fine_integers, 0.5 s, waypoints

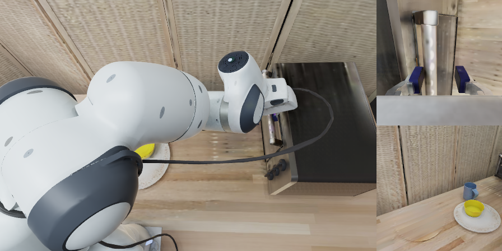R 367 -433 217, 0 -42 -91, 0 91 -42, 46. Camera -1 -250 919, 44 7 -89, 3 -100 -6
36743,-43350,21698,55,-30629,6772,4633

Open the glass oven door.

37257,-39832,19779,-16,-30041,9018,2953
